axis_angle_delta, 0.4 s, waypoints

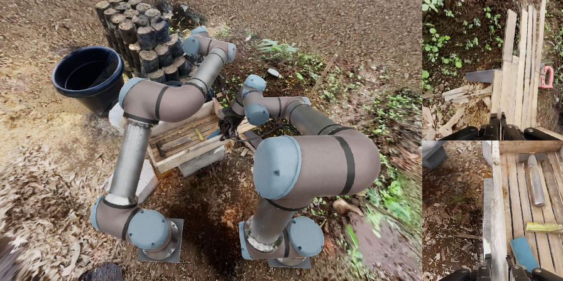R 427 19 187, -20 37 -91, 87 49 0, 19. L 691 14 197, -50 -41 -76, -63 -43 64, 5. Camera -131 47 1064, 52 2 -85, 4 -100 0

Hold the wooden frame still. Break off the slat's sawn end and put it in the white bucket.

right position: 0.0 -1.0 4.0; rotation: 0.25 0.40 -0.88 0.7; gripper: 4.2
left position: 5.6 9.2 4.0; rotation: 0.73 -0.66 0.19 26.8; gripper: 0.0
